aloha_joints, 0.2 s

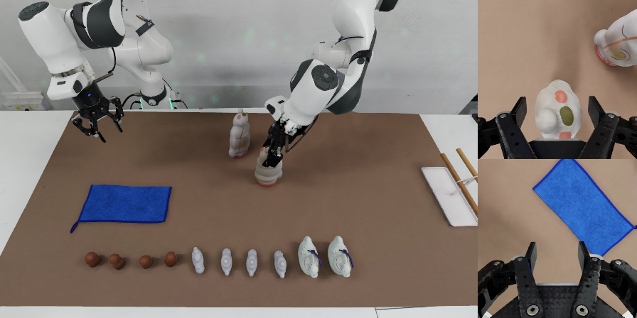R joints 5 -22 -8 -130 9 119 -50, 487 -407 262, 18 19 -97, 71 -71 -1, 54. L joints -10 6 -27 -112 -16 123 74, 498 68 168, -6 -30 -95, -99 11 3, 76. Camera 1036 -40 875, -59 2 -80, 1 100 2
[-0.173, 0.106, -0.472, -1.952, -0.284, 2.150, 1.285, 0.87, 0.086, -0.385, -0.148, -2.267, 0.162, 2.073, -0.881, 0.61]

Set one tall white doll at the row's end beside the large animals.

[-0.171, 0.092, -0.474, -1.978, -0.290, 2.171, 1.314, 0.82, 0.086, -0.385, -0.148, -2.267, 0.162, 2.073, -0.881, 0.62]
